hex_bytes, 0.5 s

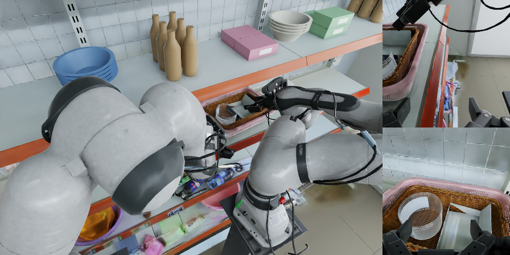R 287 692 824, -58 55 59, 71 0 70, 89. L 159 730 597, 72 57 41, 49 0 -87, 89. Camera 839, 0 72 69, 100 0 0

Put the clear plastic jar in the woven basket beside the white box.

done
